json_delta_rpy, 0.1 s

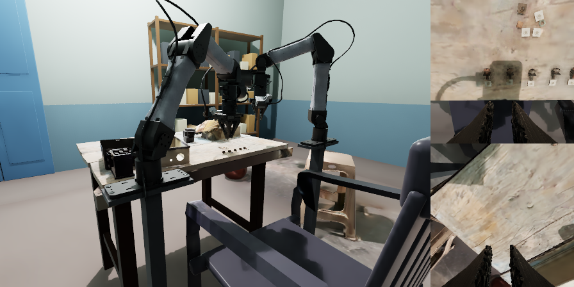R 200 -207 127, 1 0 -100, 58 81 1, 19. L 154 12 74, 1 -1 -100, -2 -100 1, 19. Camera -519 575 245, 78 -58 -23, -59 -81 0

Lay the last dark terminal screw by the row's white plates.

{"right": {"grip": 0.21}, "left": {"position": {"x": 0.0, "y": -0.6, "z": -0.1}, "rotation": {"roll": -0.1, "pitch": -0.1, "yaw": 0.0}}}
